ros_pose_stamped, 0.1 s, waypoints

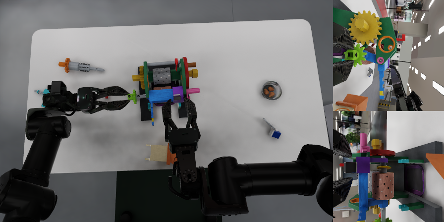R 431 -39 199, 90 6 -42, -6 100 0, 38. L 462 132 117, 5 -100 0, -99 -4 13, 20. Camera 284 -8 867, 17 1 -99, -3 -100 -1
right_pose: {position: {x: 0.4306, y: -0.0392, z: 0.1994}, orientation: {x: -0.026, y: 0.843, z: 0.018, w: 0.537}}
right_gripper: {position: 0.0384}
left_pose: {position: {x: 0.4622, y: 0.1316, z: 0.1166}, orientation: {x: 0.540, y: -0.455, z: 0.480, w: 0.521}}
left_gripper: {position: 0.0197}

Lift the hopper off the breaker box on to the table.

right_pose: {position: {x: 0.4102, y: -0.0407, z: 0.2093}, orientation: {x: -0.026, y: 0.841, z: 0.017, w: 0.540}}
right_gripper: {position: 0.0394}
left_pose: {position: {x: 0.4608, y: 0.1301, z: 0.1157}, orientation: {x: 0.525, y: -0.475, z: 0.497, w: 0.502}}
left_gripper: {position: 0.0065}
